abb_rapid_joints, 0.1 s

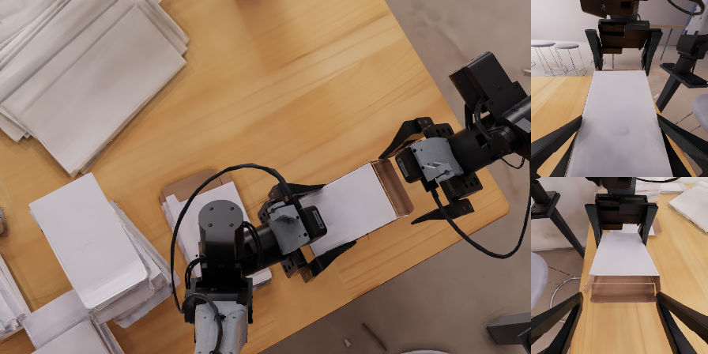R joints 3 96 56 -39 -51 -75, 301 -163 99, 8 78 -63, 99 -11 -1, 98. L joints -31 124 61 33 62 25, 319 -58 78, -11 -97 -23, -99 10 4, 86. Camera 206 120 1264, 17 -11 -98, -52 -86 0
T_ROB_R: MoveAbsJ [3.0,96.1,55.9,-38.8,-50.6,-75.2], vmax, fine, tool0;
T_ROB_R: g_MoveTo 97.5;
T_ROB_L: MoveAbsJ [-31.4,123.8,60.5,33.3,62.0,24.6], vmax, fine, tool0;
T_ROB_L: g_MoveTo 86.3;

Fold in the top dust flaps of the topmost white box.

T_ROB_R: MoveAbsJ [2.2,95.6,55.9,-39.1,-51.8,-75.6], vmax, fine, tool0;
T_ROB_R: g_MoveTo 98.2;
T_ROB_L: MoveAbsJ [-31.4,123.8,61.0,32.3,62.9,26.7], vmax, fine, tool0;
T_ROB_L: g_MoveTo 83.1;
